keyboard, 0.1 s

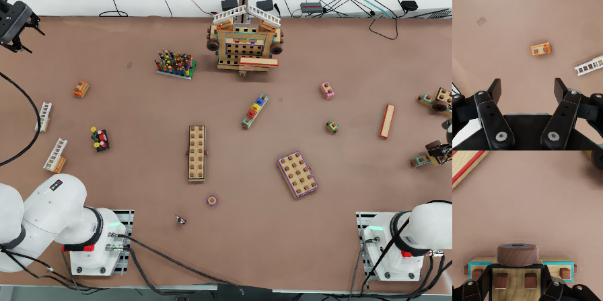R 798 975 335, 1 99 16, 94 -6 33, 64. L -642 736 638, 8 99 14, -51 16 -84, 70. Camera 1044, -1 95 33, 100 1 0

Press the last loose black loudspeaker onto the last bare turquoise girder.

R> r3 i1 x41
